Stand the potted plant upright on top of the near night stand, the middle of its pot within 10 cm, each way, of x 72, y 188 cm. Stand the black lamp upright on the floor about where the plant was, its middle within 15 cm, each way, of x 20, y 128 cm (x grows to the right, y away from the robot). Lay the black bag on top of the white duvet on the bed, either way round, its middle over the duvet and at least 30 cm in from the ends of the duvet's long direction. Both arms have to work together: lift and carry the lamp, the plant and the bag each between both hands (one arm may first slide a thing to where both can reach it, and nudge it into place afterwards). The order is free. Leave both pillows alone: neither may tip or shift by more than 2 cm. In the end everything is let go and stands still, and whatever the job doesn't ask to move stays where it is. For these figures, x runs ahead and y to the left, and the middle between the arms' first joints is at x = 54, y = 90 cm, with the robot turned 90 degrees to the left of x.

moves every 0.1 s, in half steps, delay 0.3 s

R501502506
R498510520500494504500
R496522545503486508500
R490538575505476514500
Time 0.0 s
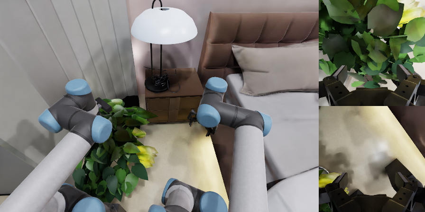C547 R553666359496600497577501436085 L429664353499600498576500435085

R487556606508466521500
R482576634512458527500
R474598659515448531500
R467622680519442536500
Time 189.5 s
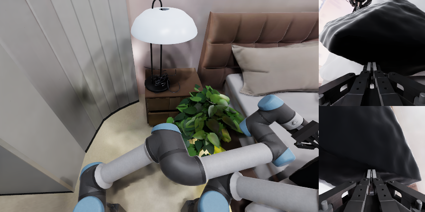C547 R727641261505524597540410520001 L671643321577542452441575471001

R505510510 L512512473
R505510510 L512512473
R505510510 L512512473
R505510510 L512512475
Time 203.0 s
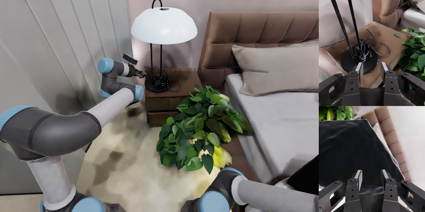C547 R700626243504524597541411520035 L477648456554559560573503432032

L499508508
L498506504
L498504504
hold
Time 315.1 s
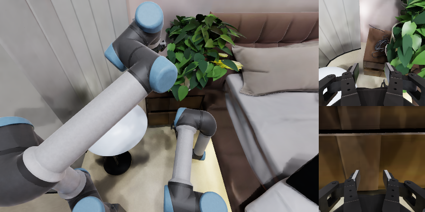C547 R543771452495531595600500505042 L492589412494573568598490519046

R495498508
R495498508
R497498508
R497498508
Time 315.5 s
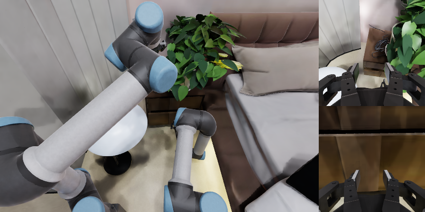C547 R543771453495531595600500505042 L492589412494573568598490519046

R497498508
R495498508
R495498508
R495498508
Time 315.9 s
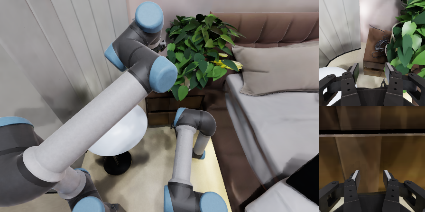C547 R543771454495531595600500505042 L492589412494573568598490519046

R495498508
R495498508
R495498508
R495498508
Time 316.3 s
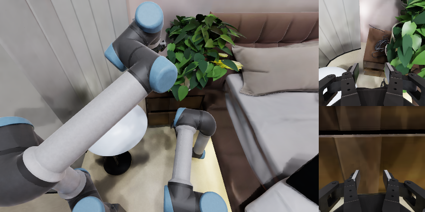C547 R543771455495531595600500505042 L492589412494573568598490519046

R495498508
R495498508
R495498508
R495498508
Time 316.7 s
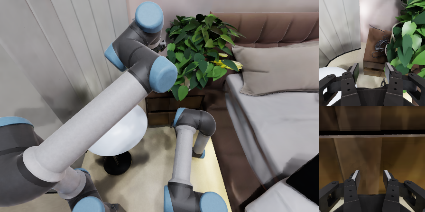C547 R543771456495531595600500505042 L492589412494573568598490519046

R495498508
R495498508
R497498506
R497498506
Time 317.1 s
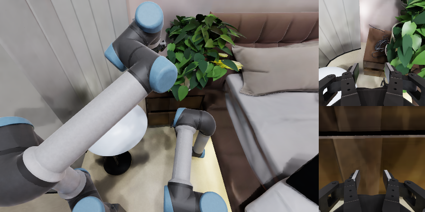C547 R542771457495531595600500505042 L492589412494573568598490519046

R495498508
R495498508
R495498508
R495498508
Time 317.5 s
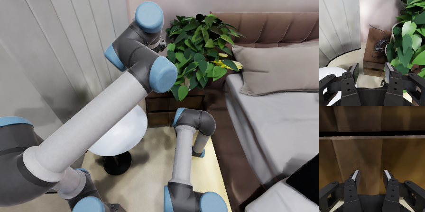C547 R542771458495531595600500505042 L492589412494573568598490519046

R495498508
R495498508
R495498510
R495498508
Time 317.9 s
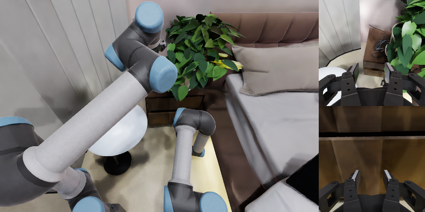C547 R542771458495531595600500505042 L492589412494573568598490519046

R495498508
R495498506
R495498508
R495498508
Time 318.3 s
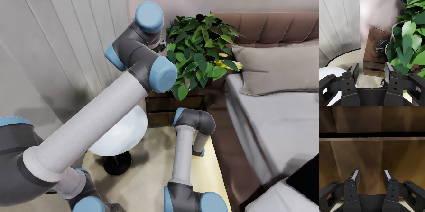C547 R542771459495531595600500505042 L492589412494573568598490519046

R495498508
R495498508
R497498506
R497498506
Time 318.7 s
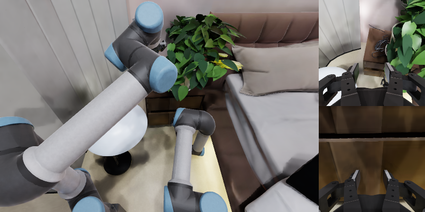C547 R542771460495531595600500505042 L492589412494573568598490519046

R495498506
R495498508
R495498508
R495498510
